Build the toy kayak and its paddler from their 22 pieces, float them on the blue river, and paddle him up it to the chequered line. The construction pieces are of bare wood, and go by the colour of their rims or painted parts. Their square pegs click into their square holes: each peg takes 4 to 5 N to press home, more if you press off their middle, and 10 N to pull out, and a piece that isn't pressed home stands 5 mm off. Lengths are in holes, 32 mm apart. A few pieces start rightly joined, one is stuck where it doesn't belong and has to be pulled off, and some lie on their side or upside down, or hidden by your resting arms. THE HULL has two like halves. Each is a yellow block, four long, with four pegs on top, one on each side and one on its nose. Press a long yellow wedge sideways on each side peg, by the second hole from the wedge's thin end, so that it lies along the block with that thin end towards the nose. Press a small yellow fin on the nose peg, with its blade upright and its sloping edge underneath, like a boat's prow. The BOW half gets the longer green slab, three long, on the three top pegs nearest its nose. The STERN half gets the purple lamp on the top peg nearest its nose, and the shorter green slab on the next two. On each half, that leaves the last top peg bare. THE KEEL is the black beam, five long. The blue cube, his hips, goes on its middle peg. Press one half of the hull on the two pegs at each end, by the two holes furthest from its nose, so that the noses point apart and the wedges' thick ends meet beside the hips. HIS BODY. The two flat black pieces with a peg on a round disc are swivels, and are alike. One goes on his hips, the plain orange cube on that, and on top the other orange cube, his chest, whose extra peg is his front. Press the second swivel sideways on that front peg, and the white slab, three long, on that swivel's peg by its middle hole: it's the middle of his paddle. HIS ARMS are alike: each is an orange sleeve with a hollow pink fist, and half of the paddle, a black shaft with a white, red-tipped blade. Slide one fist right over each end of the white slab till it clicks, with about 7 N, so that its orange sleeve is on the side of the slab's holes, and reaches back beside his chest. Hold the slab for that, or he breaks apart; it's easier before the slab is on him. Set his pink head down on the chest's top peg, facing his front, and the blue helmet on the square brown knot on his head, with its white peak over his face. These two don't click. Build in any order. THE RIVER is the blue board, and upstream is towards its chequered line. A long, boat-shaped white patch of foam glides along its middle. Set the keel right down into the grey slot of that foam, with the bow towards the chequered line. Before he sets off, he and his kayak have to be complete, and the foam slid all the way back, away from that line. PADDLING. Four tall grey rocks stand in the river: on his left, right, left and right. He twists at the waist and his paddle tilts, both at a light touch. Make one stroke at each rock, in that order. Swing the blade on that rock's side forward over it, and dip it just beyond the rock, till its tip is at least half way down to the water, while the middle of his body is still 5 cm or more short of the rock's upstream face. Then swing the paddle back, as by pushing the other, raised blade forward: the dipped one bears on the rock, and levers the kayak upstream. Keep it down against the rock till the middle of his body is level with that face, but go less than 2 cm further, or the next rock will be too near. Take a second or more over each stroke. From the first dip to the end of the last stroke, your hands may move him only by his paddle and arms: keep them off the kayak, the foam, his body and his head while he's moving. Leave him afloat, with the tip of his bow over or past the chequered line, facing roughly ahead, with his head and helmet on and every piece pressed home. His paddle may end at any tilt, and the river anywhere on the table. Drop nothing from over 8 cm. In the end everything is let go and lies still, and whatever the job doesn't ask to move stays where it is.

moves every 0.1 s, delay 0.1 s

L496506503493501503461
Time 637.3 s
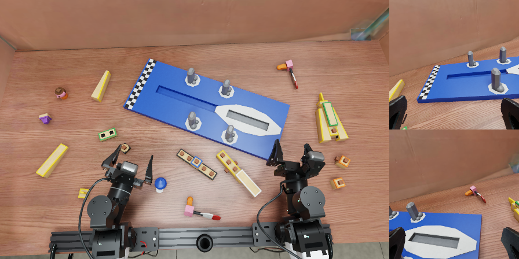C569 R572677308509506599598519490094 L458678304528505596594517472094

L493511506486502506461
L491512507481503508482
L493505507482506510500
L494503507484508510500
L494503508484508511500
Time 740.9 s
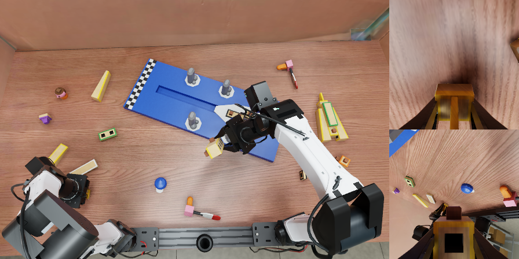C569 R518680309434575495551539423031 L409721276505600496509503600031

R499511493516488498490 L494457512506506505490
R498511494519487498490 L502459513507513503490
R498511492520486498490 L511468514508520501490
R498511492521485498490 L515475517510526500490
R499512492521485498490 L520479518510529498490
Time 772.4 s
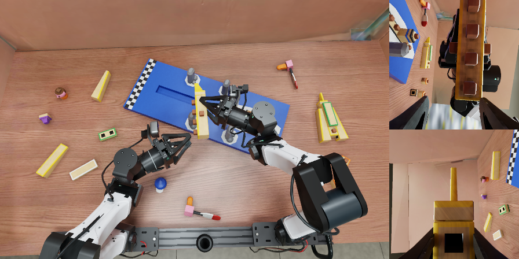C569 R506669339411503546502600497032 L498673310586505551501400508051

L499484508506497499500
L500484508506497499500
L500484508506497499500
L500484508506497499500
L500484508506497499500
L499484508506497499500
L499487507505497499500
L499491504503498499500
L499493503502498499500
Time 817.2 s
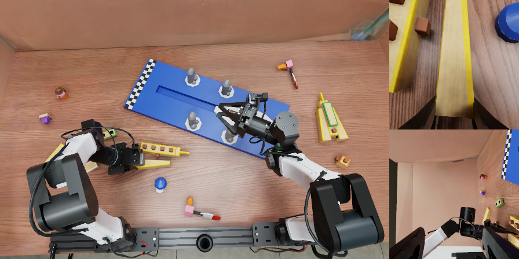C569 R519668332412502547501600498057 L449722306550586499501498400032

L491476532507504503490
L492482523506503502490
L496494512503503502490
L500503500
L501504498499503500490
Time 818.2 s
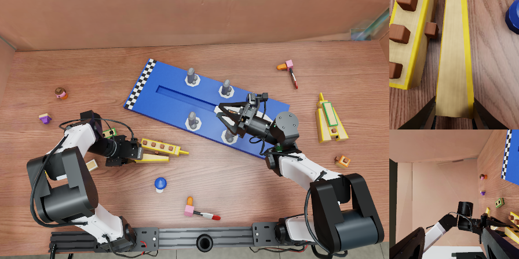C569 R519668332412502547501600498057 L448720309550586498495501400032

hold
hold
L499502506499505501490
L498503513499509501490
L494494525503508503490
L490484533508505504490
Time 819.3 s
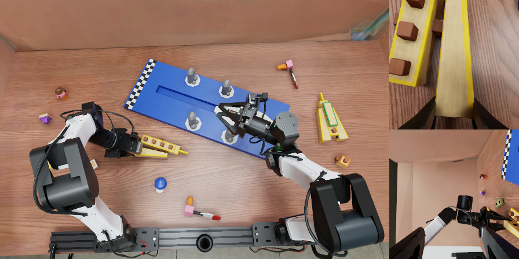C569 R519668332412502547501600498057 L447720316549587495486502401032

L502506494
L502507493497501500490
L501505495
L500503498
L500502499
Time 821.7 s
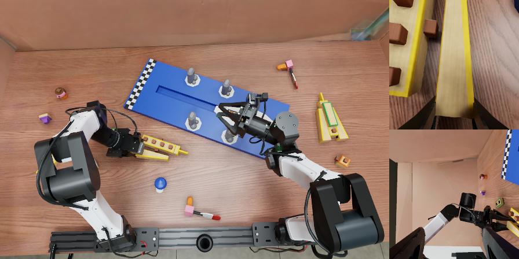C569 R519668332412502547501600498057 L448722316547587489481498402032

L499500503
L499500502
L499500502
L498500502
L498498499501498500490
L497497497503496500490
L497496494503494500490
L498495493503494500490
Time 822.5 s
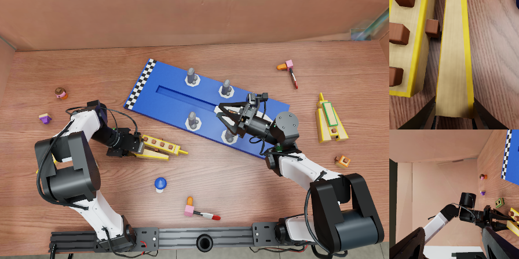C569 R519668332412502547501600498057 L448722316547588491481501402032

L499497495501494499490
L499500497500494499490
L498500497499495499490
L499500496499495499490
L499499496500495499490
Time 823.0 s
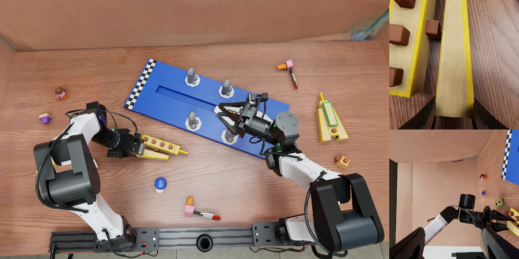C569 R519668332412502547501600498057 L448722316547588493482501402032

L499499496500495499490
L499499496499495499490
L498500496499495499490
L498500496499495499490
L499499496499496499490
L504492490500496499490
L509486484501497498490
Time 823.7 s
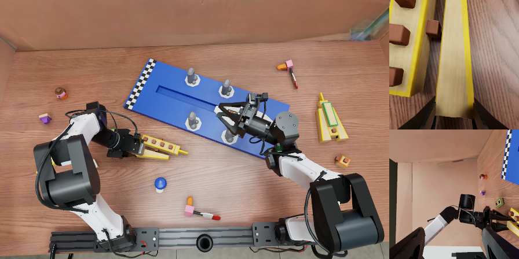C569 R519668332412502547501600498057 L448722315547588493482502402032

L508486485500497498490
L505487491501497498490
L501492498500496498490
L499494499500496499490
L498496501500495499490
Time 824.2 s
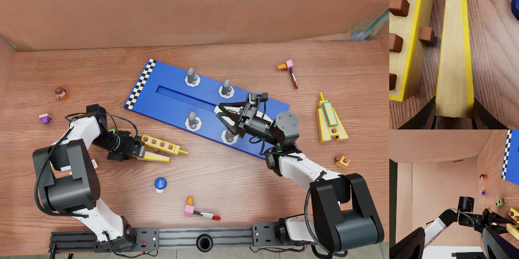C569 R519668332412502547501600498057 L449721314547588494482503402032

L496497503500495499490
L495499505499495500490
L494501506499495500490
L494500505499495500490
L494498503500495500490
L495498502500495500490
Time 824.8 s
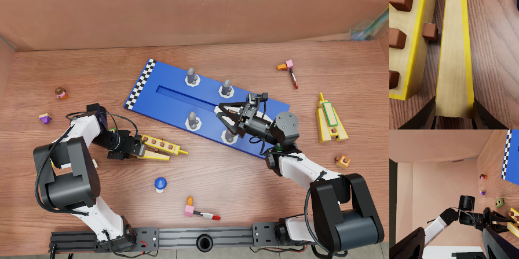C569 R519668332412502547501600498057 L448722315547588494483502401032

L495497502499495500490
L495497501499495500490
L495497502499495500490
L495498502500495500490
L495498502500495500490
L495497501499495500490
L495497501499495500490
L495497501499495500490
L495497501500495500490
L495497501500495500490
L495497501499495500490
L495497501499496500490
L495497501499496500490
L495498502500495500490
L495497502500496500490
L495497501499496500490
L495497501500496500490
L495497502500496500490
L495497501500496500490
L495497501500496500490
L495497501500496500490
L495497501500496500490
L495497501500496500490
L495497501500496500490
L496497501500496500490
L496497501500496500490
L496497501500496500490
L496497500500496500490
L500491497498496498490
L504485493497497497490
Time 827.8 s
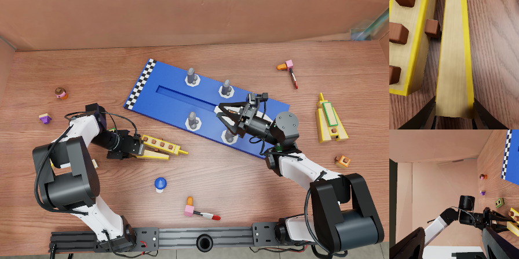C569 R519668332412502547501600498057 L448722315547588494486502401032

L504485495499498497490
L503487501502498498490
L500490506503498499490
L498492508503498499490
L496493509503498499490
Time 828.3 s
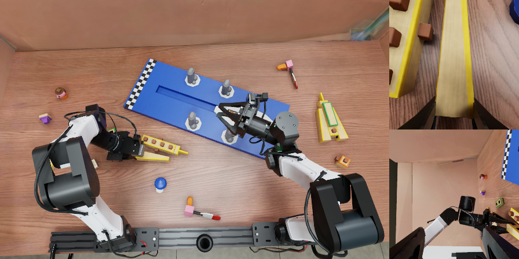C569 R519668332412502547501600498057 L448721314548587492486499401032

L495496508503498499490
L495499507
L495501507
L496502506
L497500504
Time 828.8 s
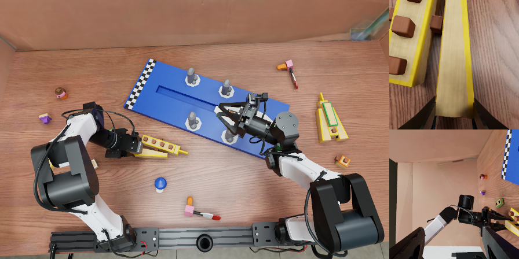C569 R519668332412502547501600498057 L446721316548588494488500401032

L498499502
L499498502
L499498502
L499498502
L499498502
L499498501
L500498501
L501498501
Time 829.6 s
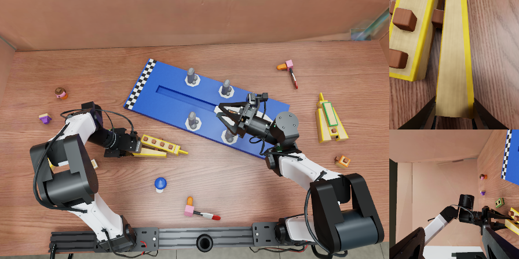C569 R519668332412502547501600498057 L445722316548588495488500401032

L502498501
L502498501
L502498501
L502498500
L502498501
L502499500
L502499500
L502499500
L502499500
L502499500
L502499500
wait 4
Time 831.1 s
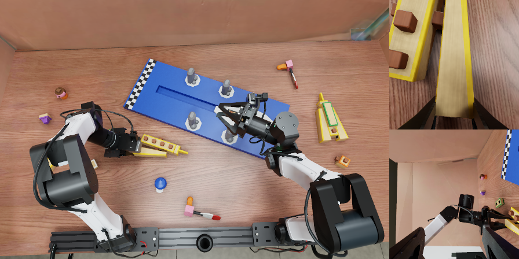C569 R519668332412502547501600498057 L446721317549587495488501401032

hold
L502494496496502502490
L505488492492504503490
L504489495493503504490
L501496499497503505490
L499503501498502505490
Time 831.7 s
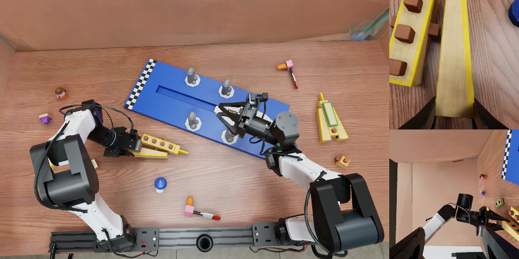C569 R519668332412502547501600498057 L447718315549586490486496401032

L498505503498503505490
L499507505498503505490
L499508504498504505490
L499509504499504505490
L498507504499503505490
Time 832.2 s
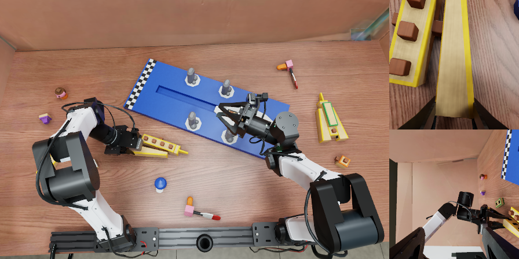C569 R519668332412502547501600498057 L447720317548587488484495401032

L499506503499503504490
L499504502499503504490
L499503501500503504490
L499502501500502504490
L499502500500502503490
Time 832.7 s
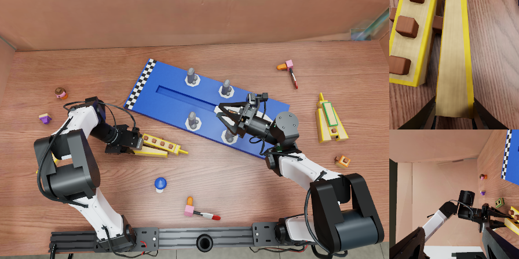C569 R519668332412502547501600498057 L446721318547587488484495401032

L499502500500502503490
L500502500500502503490
L500502500500502503490
L500502500499502503490
L500502499499502503490
L500502500499502503490
L500502500499502503490
L500502500499502503490
L500502500499502503490
L499502500499502503490
L499502499499502503490
L499501499
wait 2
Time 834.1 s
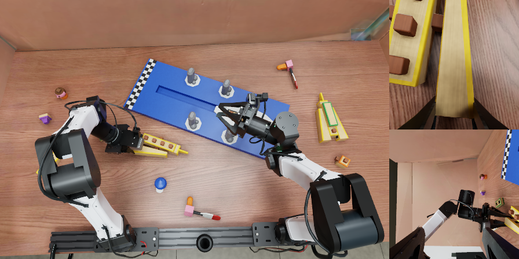C569 R519668332412502547501600498057 L446721318545588487482495402032

L500501498
L500501498
hold
hold
hold
L500502499500501501490
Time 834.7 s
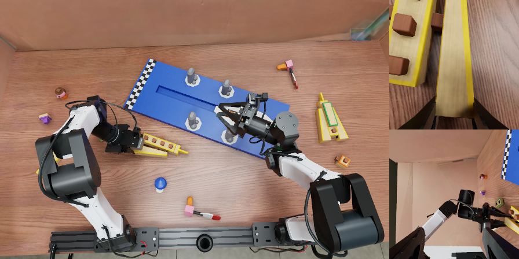C569 R519668332412502547501600498057 L446721318544589487482495402032

L501502499500502501490
L501503500500503501490
L501504500500503501490
L501503500
L500502500
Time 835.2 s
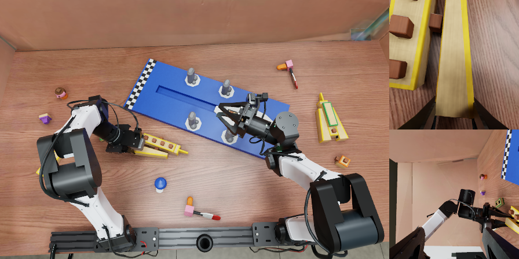C569 R519668332412502547501600498057 L447721318543589486480494402032

L500502500
L500502500
L500502500
L500502500
L500502500
L500502499
L500502499
L499502499
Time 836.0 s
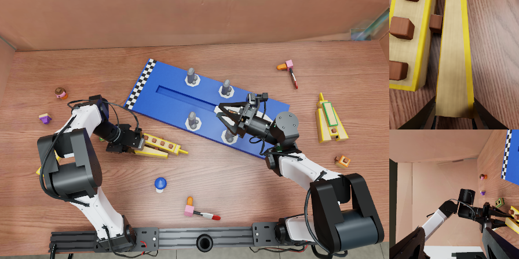C569 R519668332412502547501600498057 L447721318543589486479495402032

L499502499
L500502499
L500502499
L499502499
L499502499
L499502499
L499502499
L500502499
L500502499
L499502499
L499502499
L499502499
L500502499
L500502499
L500502499
L499502499500500500527
L500502499500500500527
L500500499500500500517
L501498499
L501497499
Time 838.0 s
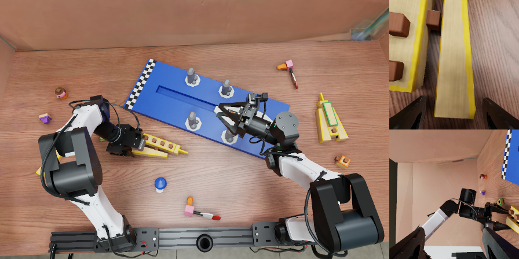C569 R519668332412502547501600498057 L447723318542590485478494403057

L501497500
L499486500501496498500
L497475501501494498500
L499460502501489498500
L501447507504484499500
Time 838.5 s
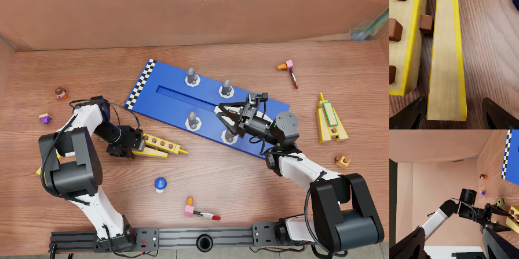C569 R519668332412502547501600498057 L447719316542589481480489403057

L509442511508488505536
L518444511510493509536
L526458509510500513517
L528471506509503516500
L526483505509504518500
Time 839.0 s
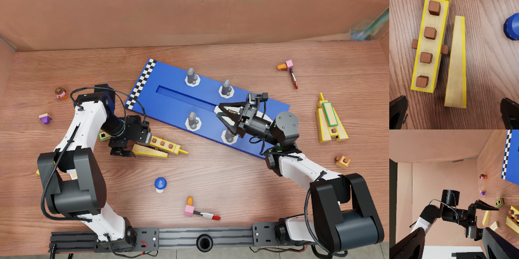C569 R519668332412502547501600498057 L457705318528595489478495403093

L524489506509504519500
L521496505509504519500
L517500504509503517500
L511501502508501514500
L502499498504498509500
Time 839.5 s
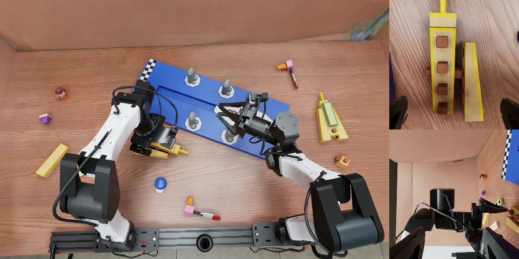C569 R519668332412502547501600498057 L467707321506600496466498406093

L496497497503496505500
L495501499502496502500
L498506498502497502500
L501508497
L501509495
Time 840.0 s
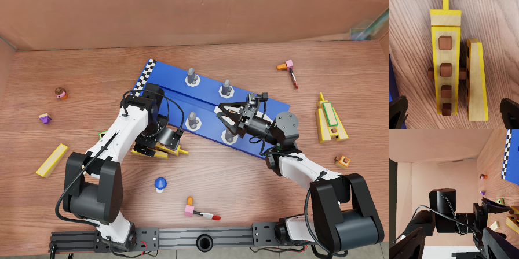C569 R519668332412502547501600498057 L467709321501600499467500406093

L500509495500498501500
L500509495
L500509495
L500509495499498501500
L499507495
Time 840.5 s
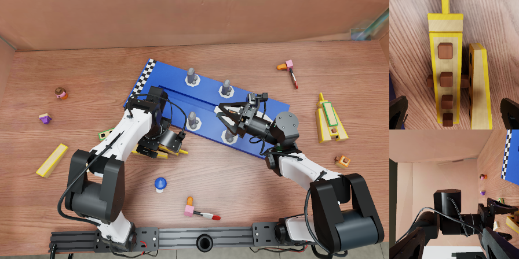C569 R519668332412502547501600498057 L468712321500600500466500406093

L499504495
L498501496500497500500
L498500496500497500500
L499500496500497499500
L499500496500497499500
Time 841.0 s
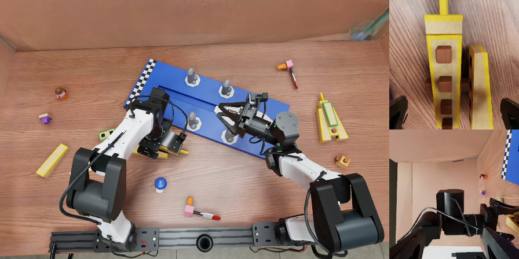C569 R519668332412502547501600498057 L468713321499600500465499406093

L499500496500497499500
L499499496
L499499496
L499499496
L499499496
L499499496
L499499496
L499498497
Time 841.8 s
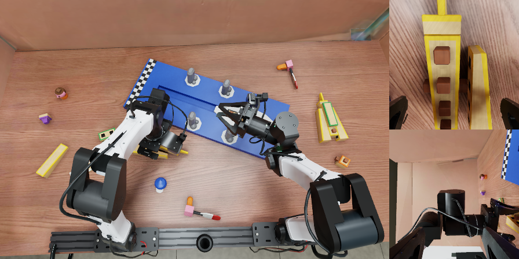C569 R519668332412502547501600498057 L468714320499600499466498406093

L499497499
L499496501
L500495501
L500495501
L500495501
L500495501
L499495502
L500495501
L500495501
L500496501
L500496501
L500496501
L500504502
L500511503
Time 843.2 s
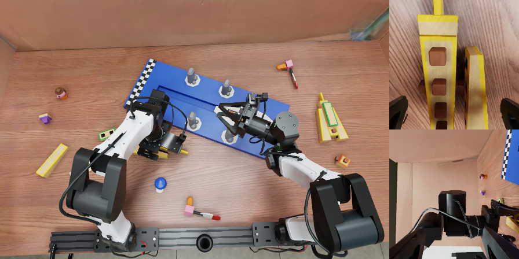C569 R519668332412502547501600498057 L468715321499600500468500405093

L500515501501500499500
L498512499499499498500
L496508498498498498500
L498509498498499498500
L499512499
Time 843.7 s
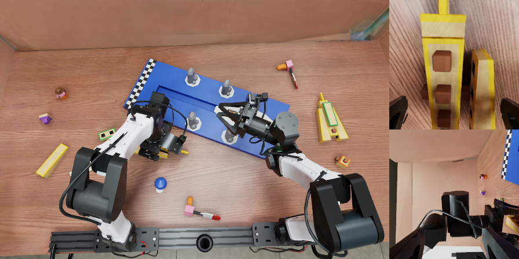C569 R519668332412502547501600498057 L468717321500600503468503405093

L499513498497500499500
L500515497497500499500
L500516496497501500500
L500516496497501500500
L500513496497501500500
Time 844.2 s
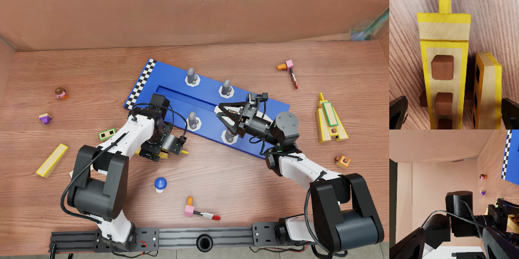C569 R519668332412502547501600498057 L468720321500600503468503405093

L500510497497501500500
L499507497497500500500
L499507497497500500500
L499507498497500500500
L499507498
L499506498
L500506498
L500506498
L500506498
L499506498
L499506498
L500504499
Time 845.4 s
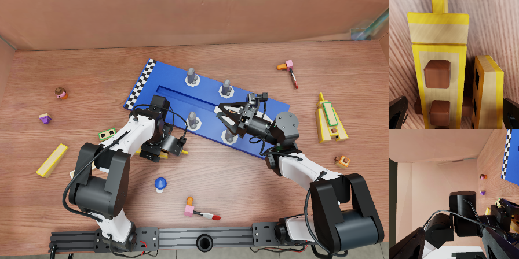C569 R519668332412502547501600498057 L468722321500600502468502405093

L500503499
L500503499
L500503499
L500503499
L500503499
L501502499
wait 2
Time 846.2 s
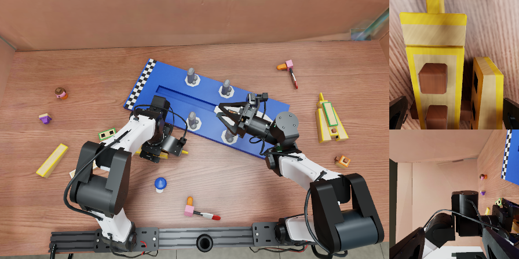C569 R519668332412502547501600498057 L468723320500600501468501405093

hold
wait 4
L501500502500501499460
L501499502500501500460
L501499502500501500479
L500499502501501500489
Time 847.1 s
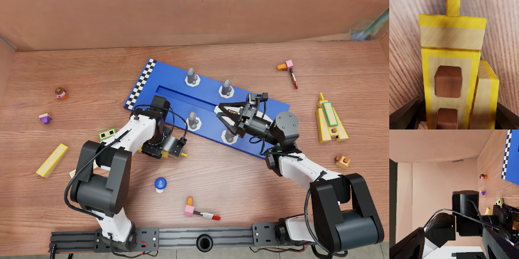C569 R519668332412502547501600498057 L468723320500600500467500405064

L500499502501500500489
L500499502501500500489
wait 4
L506486497500498500490
L512474494500496500490
L524476491501490500490
L536479491505486499490
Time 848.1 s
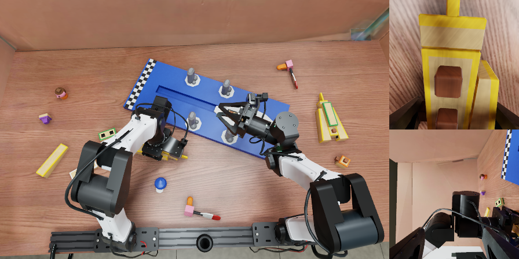C569 R519668332412502547501600498057 L471721317499600496470495405064

L531484492505486499490
L527488491504485500490
L523489490503484500490
L523490490502485500490
L519490492503487500490
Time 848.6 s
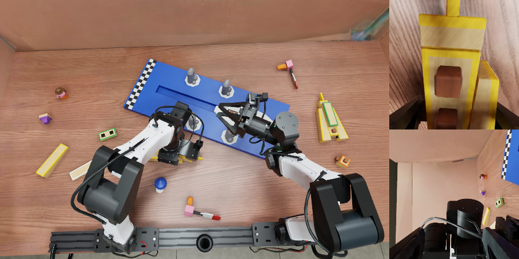C569 R519668332412502547501600498057 L483719312498600496483496402064

L514494496503489499490
L510497499503492499490
L507500499503494499490
L507501499502495499490
L504504497501497500490
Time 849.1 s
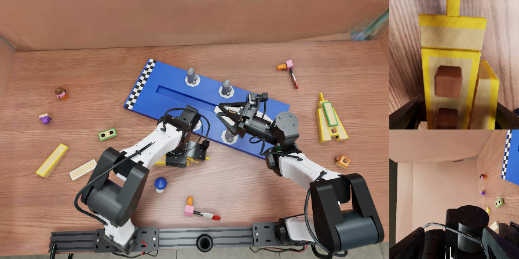C569 R519668332412502547501600498057 L487720311499600498491498400064

L501507496
L499510496
L498510494
L498508494
L498505495
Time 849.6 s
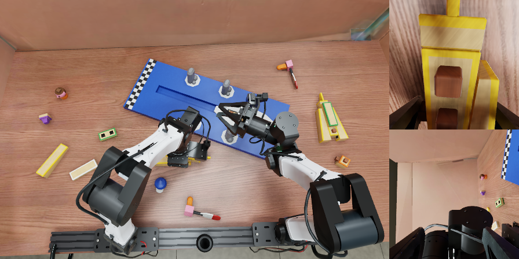C569 R519668332412502547501600498057 L487721311499600499493499400064

L499504496
L499503496
L499503496
L499503496
L499503496
L499503496
L499503496
L499503496
L498503496
L498502497
hold
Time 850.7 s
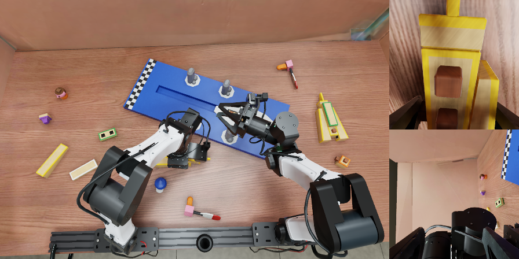C569 R519668332412502547501600498057 L487722310499600498493498400064

hold
hold
L500499500501500500526
L500499500501500500526
L500499500501500500516
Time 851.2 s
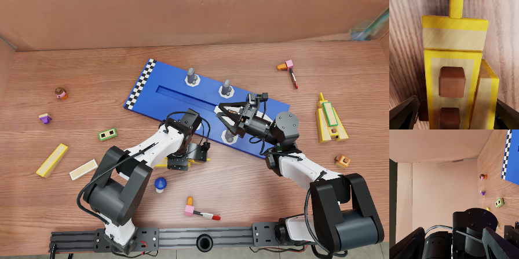C569 R519668332412502547501600498057 L487723310499600498493498400088

hold
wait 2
L502480505503500499500
L505462509505500498500
L506446512506500497500
L508436515508500496500
